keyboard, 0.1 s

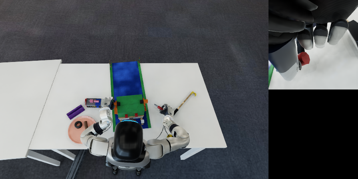R 216 1084 492, -52 76 39, -58 2 -82, 17, tips -10 -83 123, -12 -112 123, -1 -83 78, 13 -85 73, 29 -88 66. L -112 978 472, 54 81 24, -22 -14 97, 17, tips 22 76 132, 19 106 130, 19 80 82, 32 83 74, 44 86 63. Camera 1119, 2 86 51, 100 -2 0

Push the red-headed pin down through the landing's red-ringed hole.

R> d2 r24 s3 i2 q2 l2 x17 L> r1 x17
